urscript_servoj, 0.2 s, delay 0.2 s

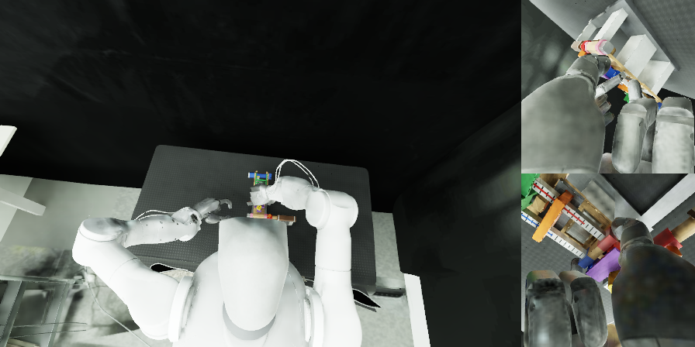R joints 116 2 -73 78 -109 -37 10, 442 5 115, 26 0 -97, -2 -100 -1, 55, tips -49 -64 200, -46 -130 199, -21 -77 97, -3 -80 91, 17 -87 79. L joints 81 -59 -34 103 -71 -36 4, 368 139 130, 1 -70 -72, 100 5 -4, 33, tips -45 80 195, -43 120 195, -20 80 100, 0 82 92, 19 85 84. Camera 52 -12 1242, 43 2 -90, 10 -99 2
servoj([2.0250, 0.0428, -1.2704, 1.3616, -1.9016, -0.6494, 0.1792]) # right
rq_move(109) # right
set_thumb([-0.049, -0.064, 0.200]) # right
set_index([-0.046, -0.130, 0.199]) # right
set_middle([-0.021, -0.077, 0.097]) # right
set_ring([-0.003, -0.080, 0.091]) # right
set_little([0.017, -0.087, 0.079]) # right
servoj([1.4157, -1.0363, -0.5946, 1.7942, -1.2336, -0.6228, 0.0753]) # left
rq_move(169) # left
set_thumb([-0.045, 0.080, 0.195]) # left
set_index([-0.043, 0.120, 0.195]) # left
set_middle([-0.020, 0.080, 0.100]) # left
set_ring([0.000, 0.082, 0.092]) # left
set_little([0.019, 0.085, 0.084]) # left

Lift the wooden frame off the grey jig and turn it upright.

servoj([2.0170, 0.0110, -1.2382, 1.3665, -1.9329, -0.6246, 0.1859]) # right
rq_move(242) # right
set_thumb([-0.048, -0.067, 0.200]) # right
set_index([-0.045, -0.128, 0.199]) # right
rq_move(163) # left
set_index([-0.043, 0.119, 0.195]) # left
